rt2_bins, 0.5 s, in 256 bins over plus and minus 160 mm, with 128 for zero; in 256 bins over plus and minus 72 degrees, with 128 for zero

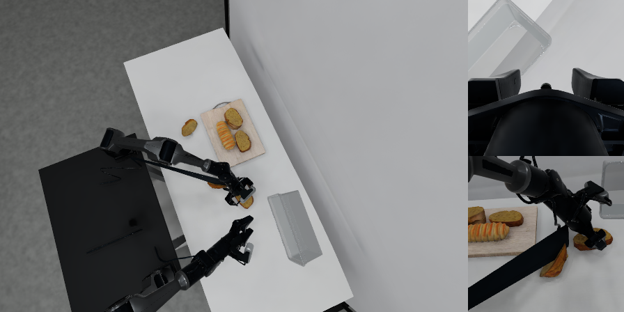R 404 -234 275, 84 21 -50, 25 67 70, 59. L 438 -120 29, 21 -55 -81, 93 36 0, 99. Camera 374 -150 1183, 8 20 -98, 92 -38 0

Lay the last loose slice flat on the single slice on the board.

0 128 128 128 128 128 128 106 128 127 120 128 128 128 1
